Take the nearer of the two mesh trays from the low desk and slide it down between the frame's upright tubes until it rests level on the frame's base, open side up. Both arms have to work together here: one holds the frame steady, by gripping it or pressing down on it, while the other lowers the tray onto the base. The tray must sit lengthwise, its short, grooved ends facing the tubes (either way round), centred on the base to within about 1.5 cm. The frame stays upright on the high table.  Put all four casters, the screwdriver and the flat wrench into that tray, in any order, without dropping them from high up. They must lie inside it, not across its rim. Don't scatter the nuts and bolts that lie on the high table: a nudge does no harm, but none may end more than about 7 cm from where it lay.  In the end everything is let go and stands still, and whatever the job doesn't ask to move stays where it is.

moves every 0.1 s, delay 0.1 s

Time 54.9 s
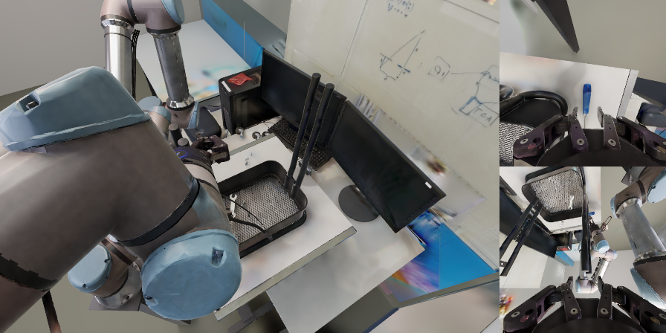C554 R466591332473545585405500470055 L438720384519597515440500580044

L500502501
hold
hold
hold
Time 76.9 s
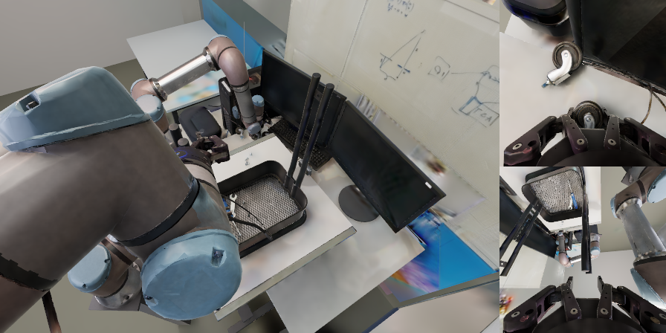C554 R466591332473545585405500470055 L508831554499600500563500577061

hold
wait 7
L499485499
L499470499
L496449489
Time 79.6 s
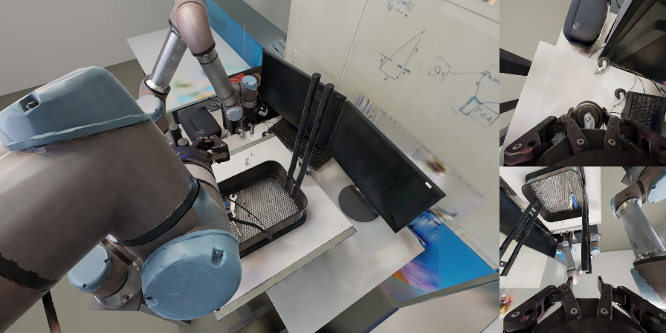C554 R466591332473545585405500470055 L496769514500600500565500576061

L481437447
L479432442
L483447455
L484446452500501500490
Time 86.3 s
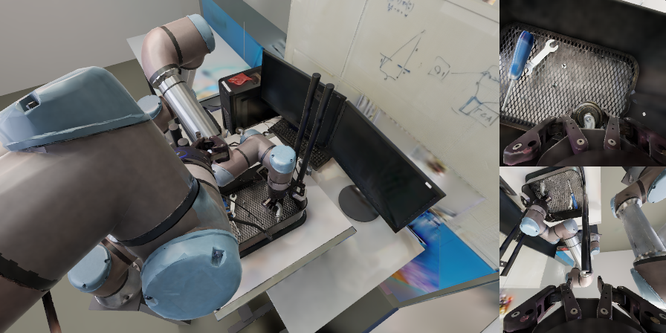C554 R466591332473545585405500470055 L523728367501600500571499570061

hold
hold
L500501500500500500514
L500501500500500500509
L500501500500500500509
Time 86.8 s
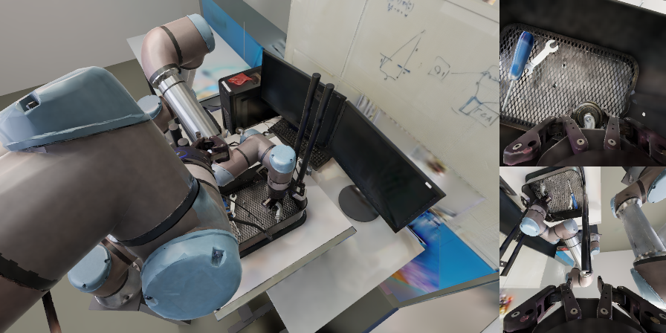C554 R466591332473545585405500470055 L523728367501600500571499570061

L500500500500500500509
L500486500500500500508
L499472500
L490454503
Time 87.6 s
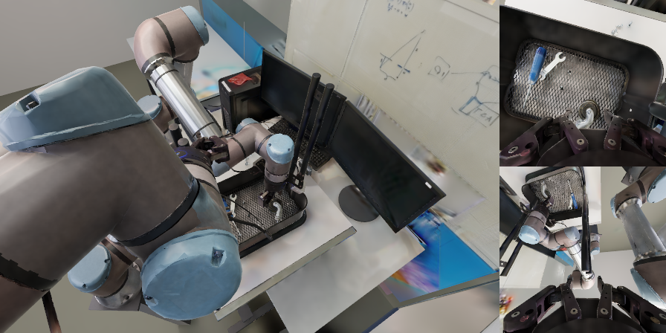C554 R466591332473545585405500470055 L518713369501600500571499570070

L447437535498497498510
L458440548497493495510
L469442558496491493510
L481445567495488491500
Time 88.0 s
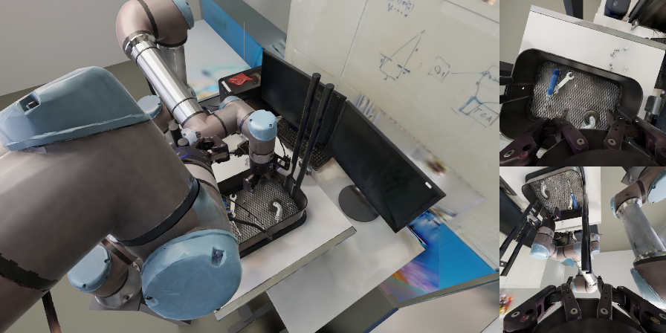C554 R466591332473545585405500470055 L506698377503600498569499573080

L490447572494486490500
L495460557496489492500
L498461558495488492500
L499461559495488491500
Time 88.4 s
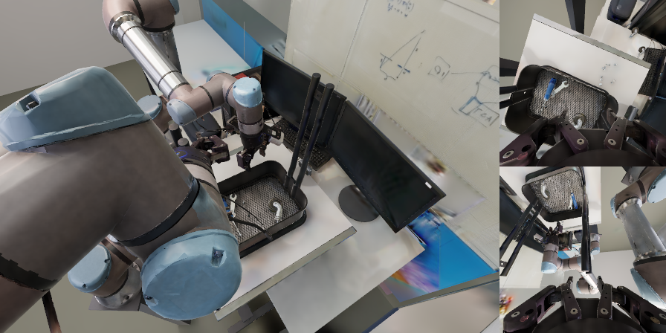C554 R466591332473545585405500470055 L504686392511599495561497579080

L500462557495488491500
L500464555496488492500
L500474540497491494500
L500483527498494496500
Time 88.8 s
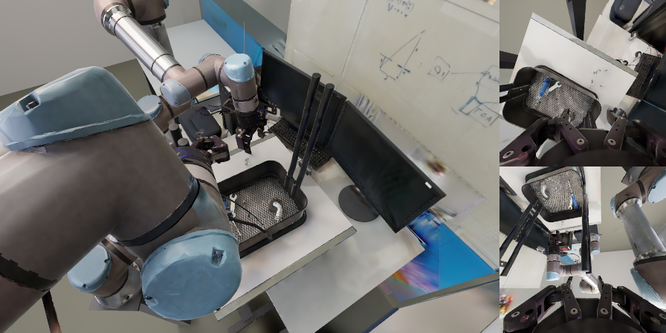C554 R466591332473545585405500470055 L504677405519598492553497585080

L499491516499497498500
L500495509
L500498505
L500499503
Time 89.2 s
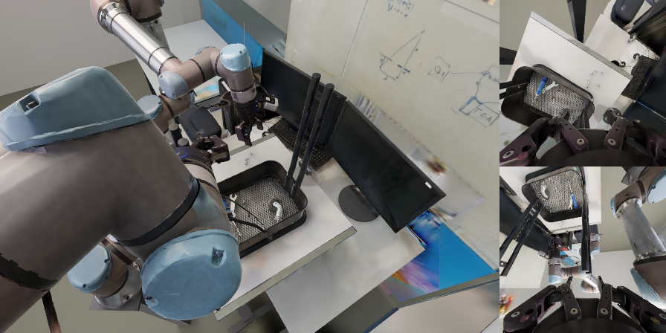C554 R466591332473545585405500470055 L503675409520598492550497586080

L500499502
hold
hold
L503502500
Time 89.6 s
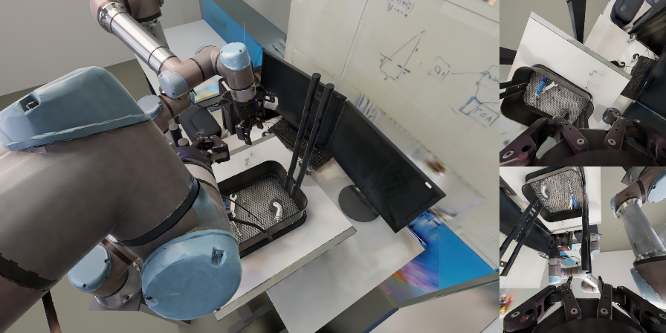C554 R466591332473545585405500470055 L503675409521598492550497586080

L510506501499499500500
L522513503499498499500
L537523506498497499500
L553533512497495498500
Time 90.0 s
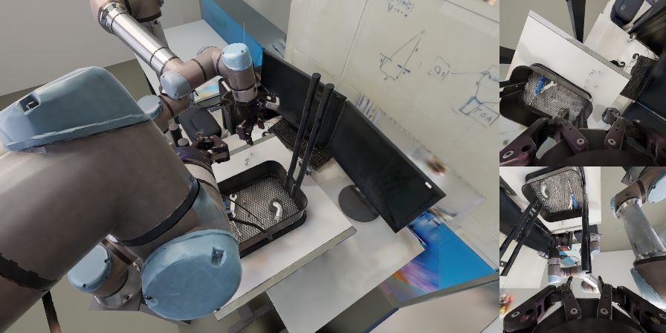C554 R466591332473545585405500470055 L506677410521597492549497587080

L569545521496494498500
L582557532495492497500
L592569546494491496500
L573557539495493497500
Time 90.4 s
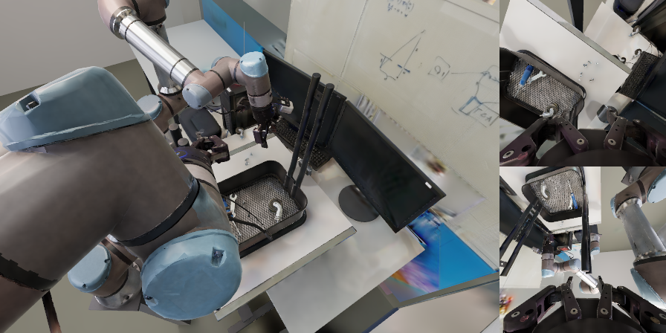C554 R466591332473545585405500470055 L523688416523597490545499590080

L577566553495492496500
L579577568495491495500
L563563558496493496500
L567577576496492495500
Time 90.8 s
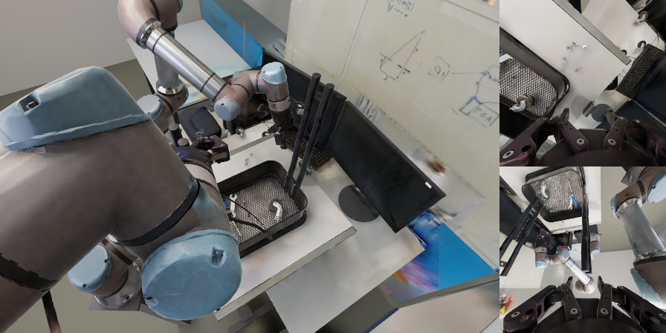C554 R466591332473545585405500470055 L542704429527595488538501592080

L566590595496491494500
L551574580497493495500
L549588600497491493500
L533566576498494495500
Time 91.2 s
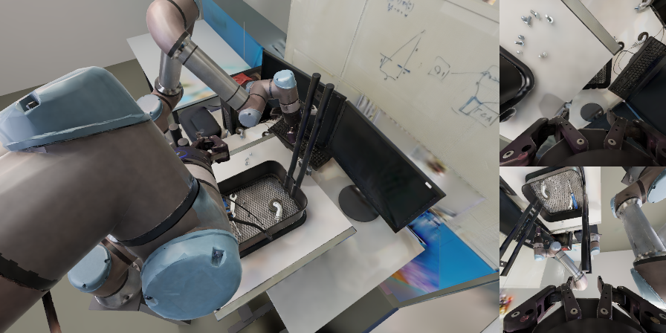C554 R466591332473545585405500470055 L556723449532594487532502595080

L530582597498492493500
L522597617499491492500
L516581598499493493500
L505594616500491492500
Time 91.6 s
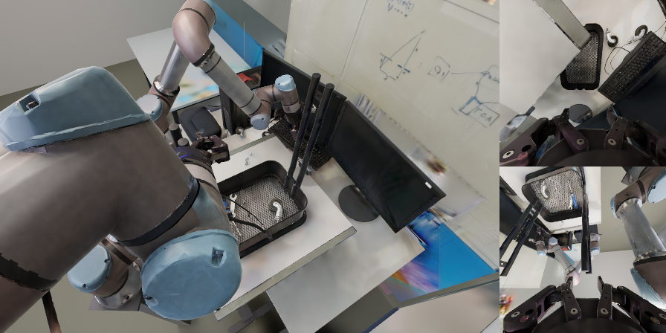C554 R466591332473545585405500470055 L563743473538592488526502597080

L500570586500494494500
L489583602500492493500
L475594615501491492500
L476577594501493494500
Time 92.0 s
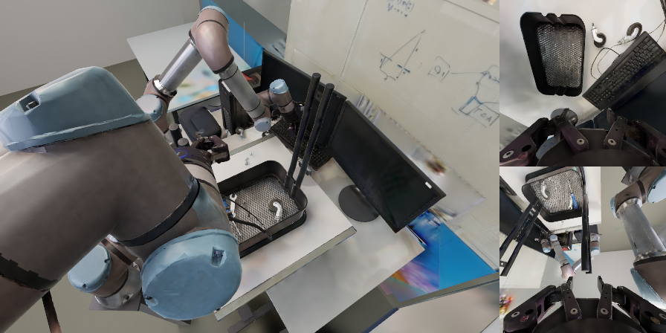C554 R466591332473545585405500470055 L563762497544589491520500598080

L462586603501492493500
L469563574501494495500
L457571582502493494500
L445577586502493493500
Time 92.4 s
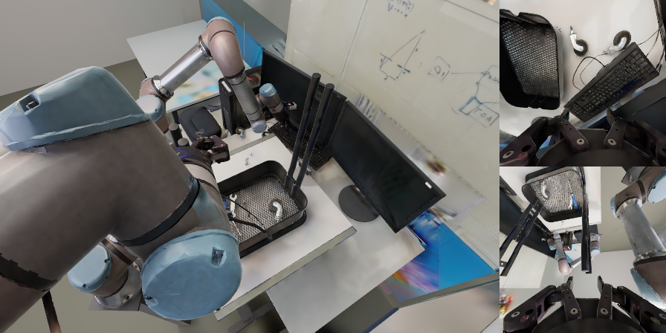C554 R466591332473545585405500470055 L555780520549587495513498599080

L453562569502494494500
L443566570503494494500
L438564565503494494500
L433564562503494494500
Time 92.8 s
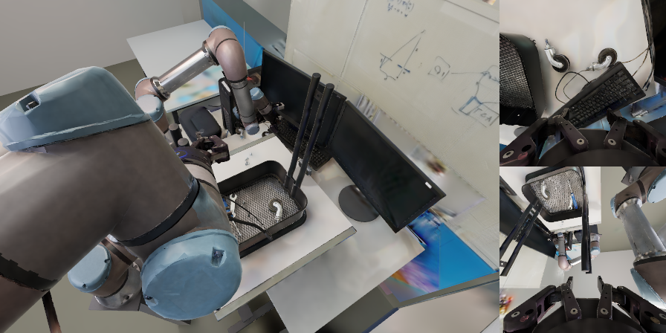C554 R466591332473545585405500470055 L542796538554584499508496600080

L434559555503494494500
L442549544503495495500
L455537531502496497500
L471524519502497498500
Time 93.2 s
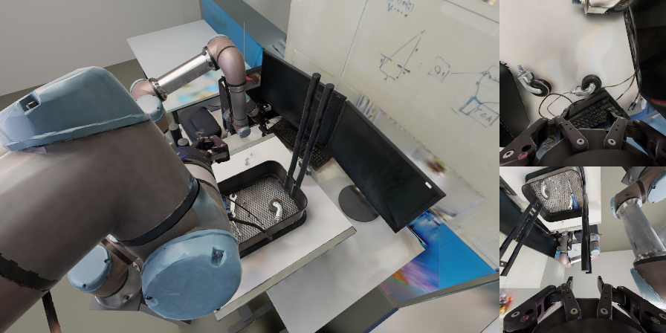C554 R466591332473545585405500470055 L527809551558582504503493600080

L483514510
L491508504
L496504502
L498503500
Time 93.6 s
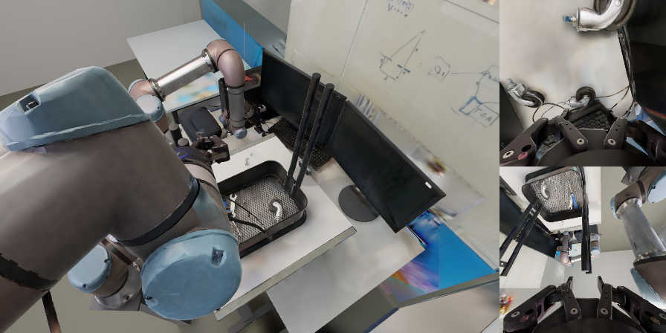C554 R466591332473545585405500470055 L523812554558581506501492600080

L499502500
L499502499
hold
hold
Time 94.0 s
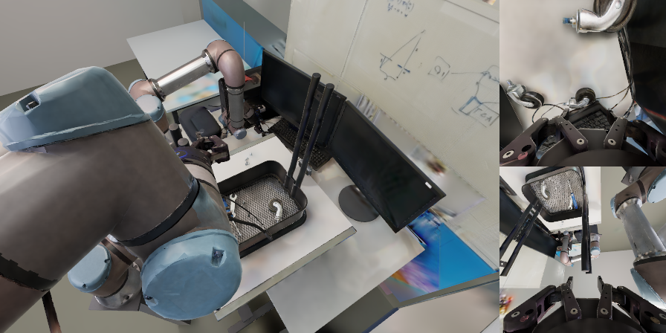C554 R466591332473545585405500470055 L523813554558581506501492600080

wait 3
L505516500497502500500
L512546500493506501500
L514561500490508501500
L511554501491507501500
L507539500494505500500
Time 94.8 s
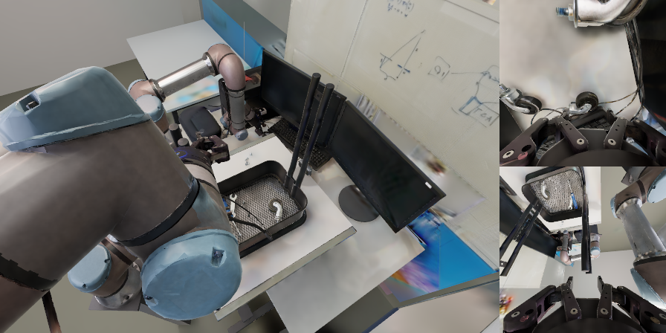C554 R466591332473545585405500470055 L525823554558582499506497600080

L503522500496503500500
L501511500
L500505500
L500503500
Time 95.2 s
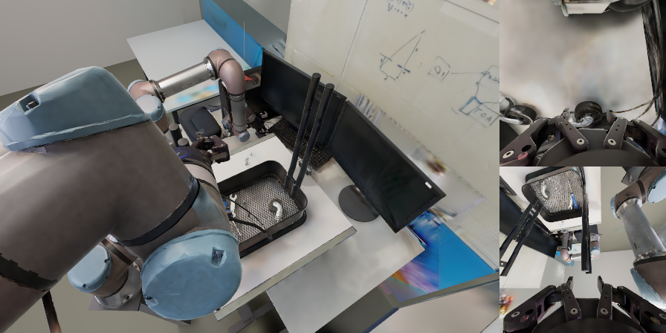C554 R466591332473545585405500470055 L526828554558581495508500600080

hold
hold
hold
hold
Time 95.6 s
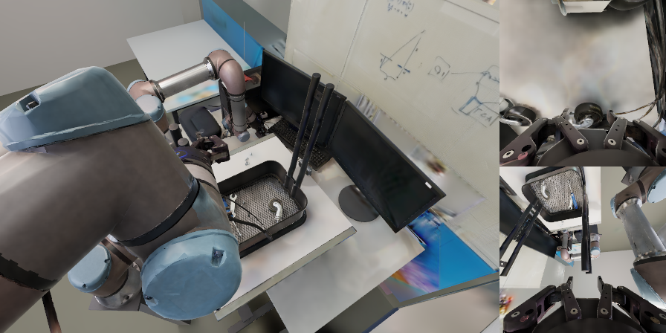C554 R466591332473545585405500470055 L526829554558581495508501600080

hold
L500499500501500500460
L500499500501500500460
L500499500501500500460
hold
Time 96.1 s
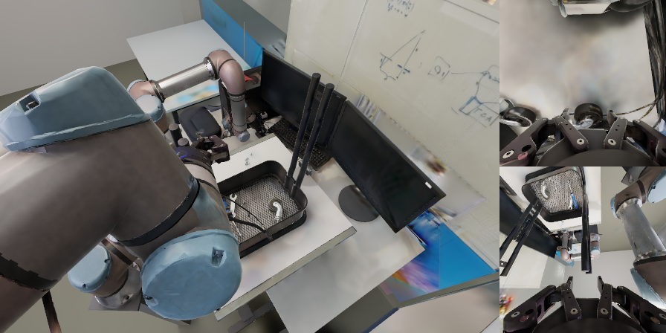C554 R466591332473545585405500470055 L526829554558582495508500600067

L501498500500500500460
L501498500500500500460
L497483500500500500460
L492469501500500500460
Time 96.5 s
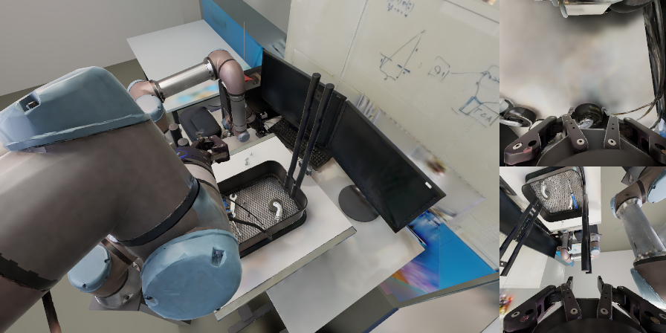C554 R466591332473545585405500470055 L526828554558582495508500600060

L484451491499495500490
L478437482499491500490
L474430468499484500490
L472427454498480501490
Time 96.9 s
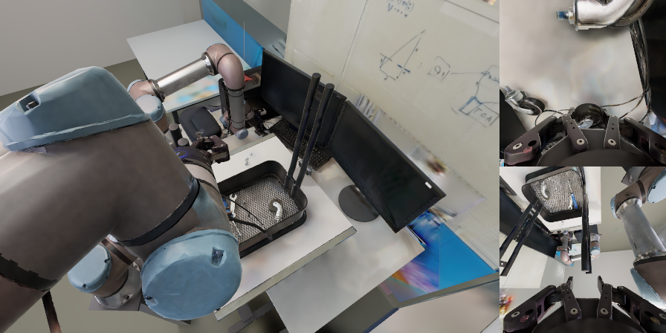C554 R466591332473545585405500470055 L522816551558582498504500600060

L478444461499483501490
L477445456498480501490
L477444453498479501490
L475439447498476500490
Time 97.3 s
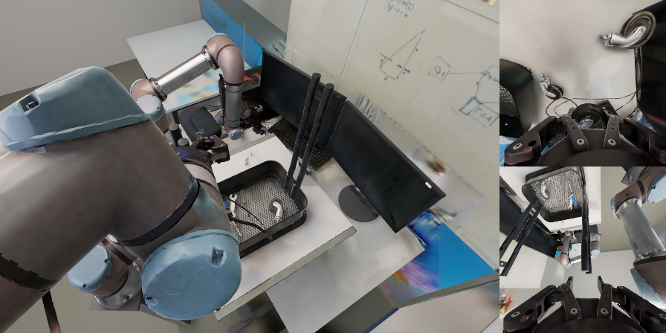C554 R466591332473545585405500470055 L517802541556582506488501599060

L473434443498474500490
L478448455499480500490
L477447454499479500490
L476445452499478501490
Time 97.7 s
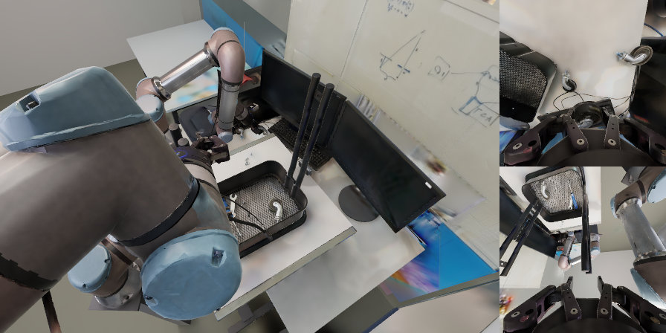C554 R466591332473545585405500470055 L511788528554583515469503595060

L475440447498476501490
L473435442498474501490
L478449455498479500490
L477448454499479500490
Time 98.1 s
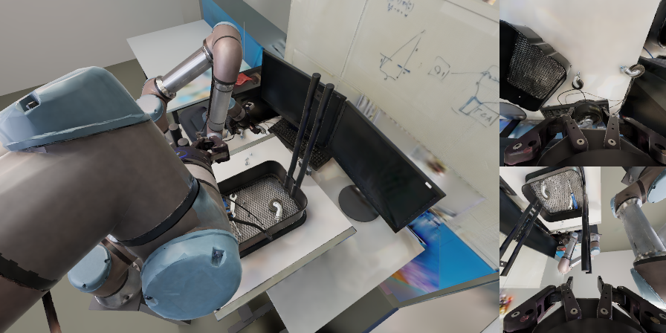C554 R466591332473545585405500470055 L505773515549584524451504587060

L476446453499478500490
L474440447499476501490
L471435442498474501490
L477449455499480501490
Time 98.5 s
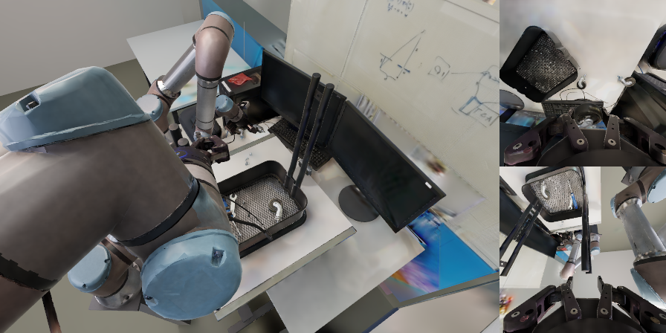C554 R466591332473545585405500470055 L500760503543584532435504576060

L476448454499479501490
L476447452499478501490
L477442445499476501490
L478437439498474501490
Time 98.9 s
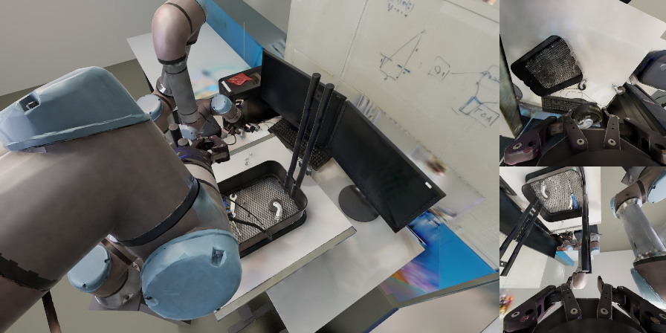C554 R466591332473545585405500470055 L495747491536585538423505563060

L483451452499479500490
L486449448499478500490
L489447444499477501490
L493443436499475501490
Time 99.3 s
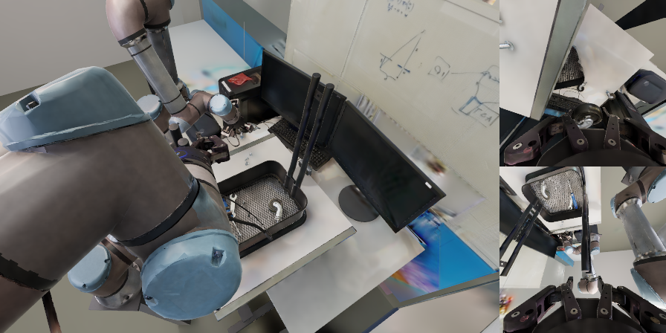C554 R466591332473545585405500470055 L491734478528586543412505547060

L497440429498473501490
L498453445499479501490
L501453442499479501490
L504453439499478501490
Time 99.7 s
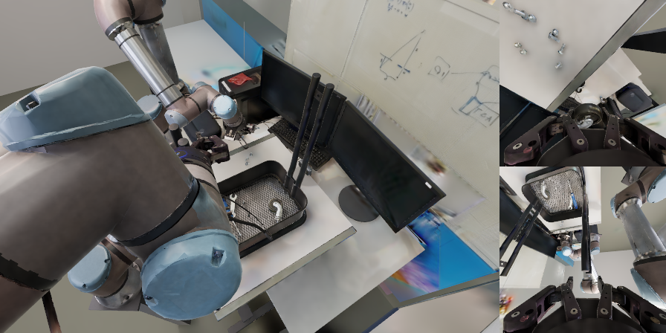C554 R466591332473545585405500470055 L491722463518587547404505529060

L508450431498476501490
L510447425498474501490
L508459441499479501490
L508458439499479501490
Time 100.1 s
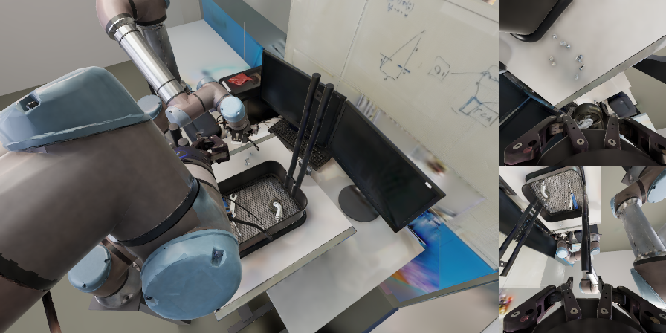C554 R466591332473545585405500470055 L493710446509587548401504510060

L509457437499478501490
L510452431499476502490
L511448425498474502490
L509460441499479501490
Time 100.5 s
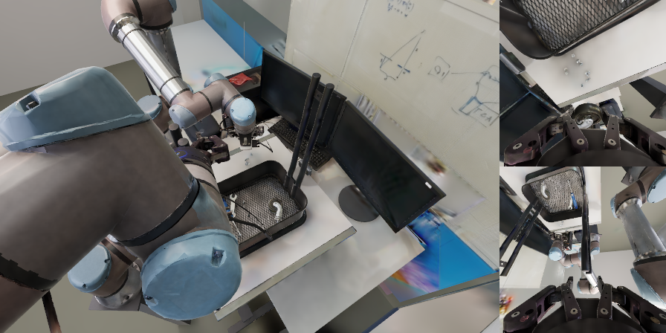C554 R466591332473545585405500470055 L495699431499588547400504492060

L509459439499478501490
L509457437499478501490
L510453430499476502490
L511449425498474502490
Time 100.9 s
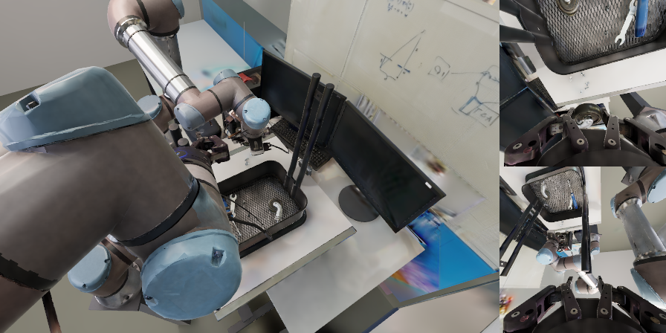C554 R466591332473545585405500470055 L498689416490589545404503473060

L509461441499479501490
L508466448499482501490
L507470454499484501490
L505478466499488501490
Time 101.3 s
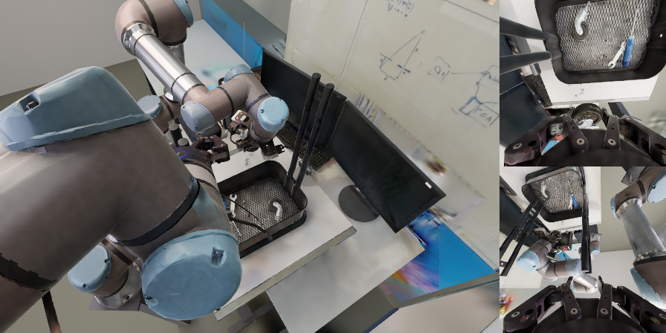C554 R466591332473545585405500470055 L500679402482589542410502457060

L503485477499492501490
L502492486500495501490
L501497493
L501499496
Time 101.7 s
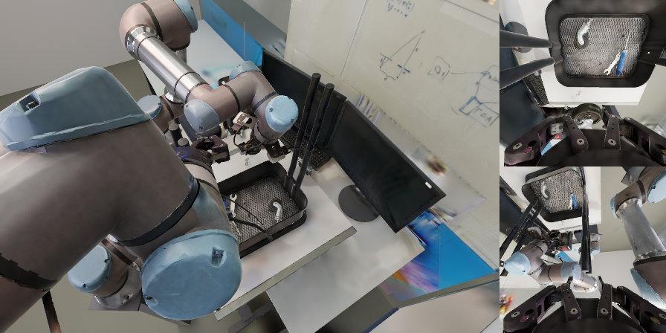C554 R466591332473545585405500470055 L501675396479589540413501451060

hold
hold
hold
hold
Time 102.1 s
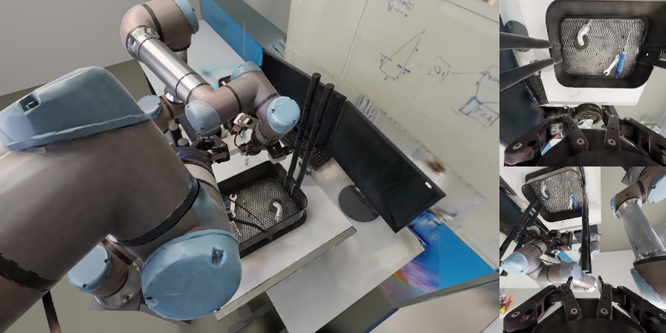C554 R466591332473545585405500470055 L501675395478589540413501451060

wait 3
L504511497
L513539488
L524578478
L533616471
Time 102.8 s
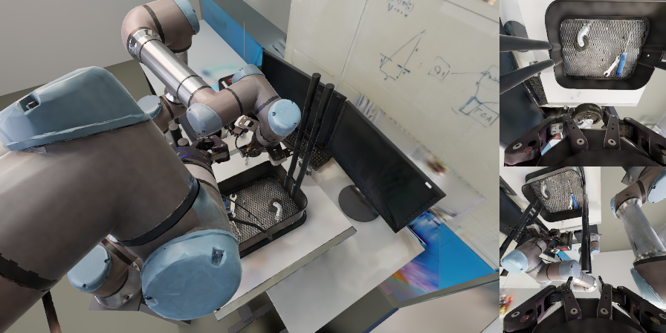C554 R466591332473545585405500470055 L503680394478589540413500451060

L528601476
L527616477
L522614482
L518601487
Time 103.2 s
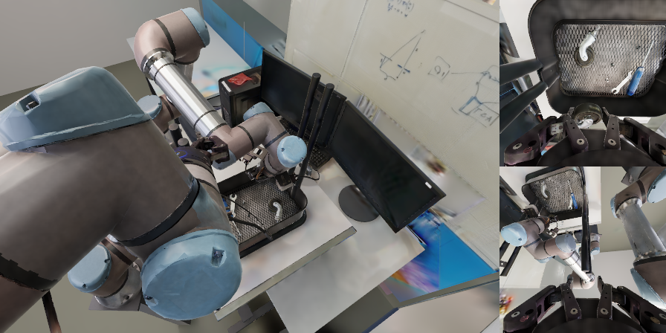C554 R466591332473545585405500470055 L510707387478589540413500451060

L512575492
L507547496
L503526499
L502513500
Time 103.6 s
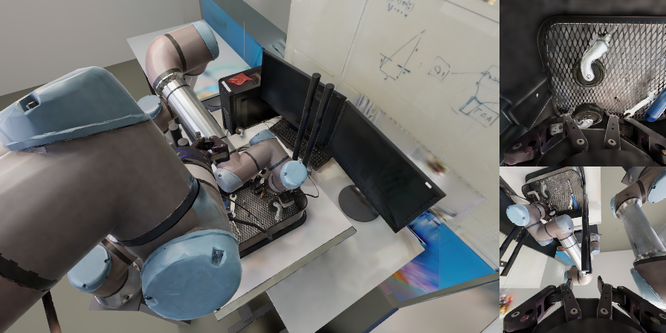C554 R466591332473545585405500470055 L513724385478589540413500451060

L501506500
L501503500
hold
hold
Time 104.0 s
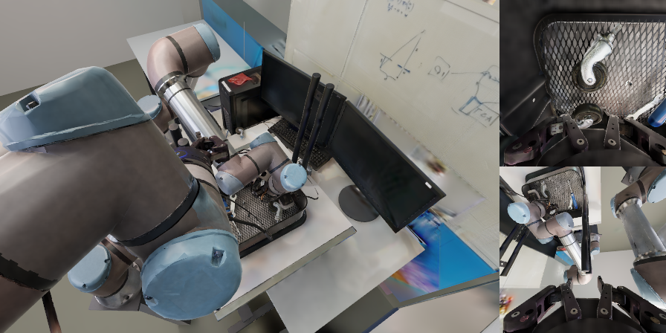C554 R466591332473545585405500470055 L513725385478589540413501451060

hold
hold
hold
L500499500500500500514
L499499500500500500509
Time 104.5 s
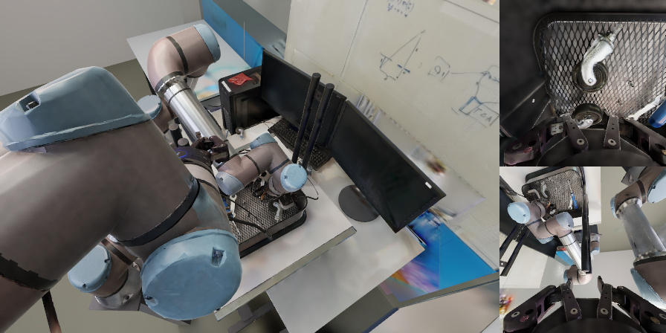C554 R466591332473545585405500470055 L513726385478589540413501451060

L499499500500500500509
L500499500500500500509
L501484497500500500507
L503469494
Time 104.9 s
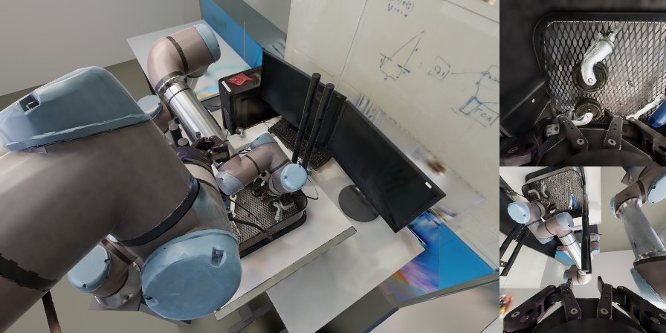C554 R466591332473545585405500470055 L513725385478589540413500451069

L494450499
L485437505
L482432523496505498500
L483432540492510498500
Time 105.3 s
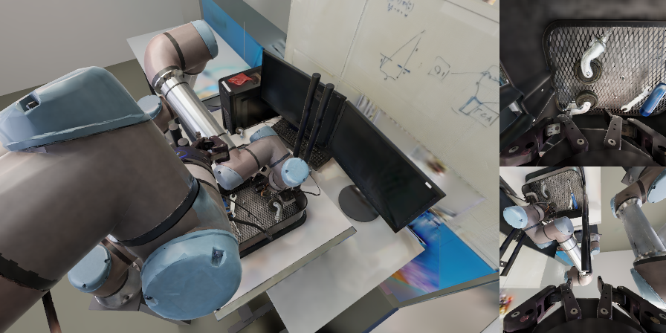C554 R466591332473545585405500470055 L511713386478589540413501451069

L491434555488517496511
L500437566485521496511
L503453553488518496511
L507454556487519496511
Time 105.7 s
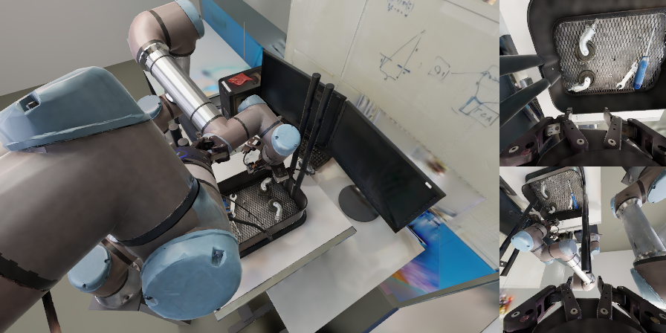C554 R466591332473545585405500470055 L509698398485593533407499463077

L509454559486520495500
L512449565484523495500
L513445570483525495500
L510457555486520496500
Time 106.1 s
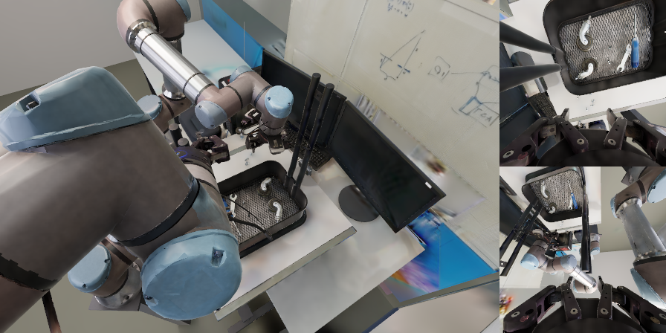C554 R466591332473545585405500470055 L512686413494597524402499480080

L510456556486520496500
L510454558485521495500
L512449564484523495500
L513445569483524494500
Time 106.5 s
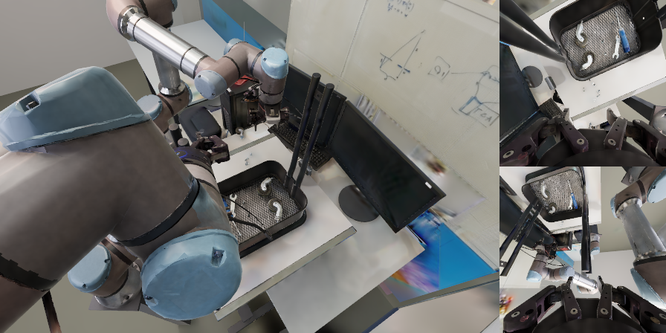C554 R466591332473545585405500470055 L515675427500599512400500497080

L510457554487519496500
L509461548488517496500
L508465542489515496500
L506474530492511497500
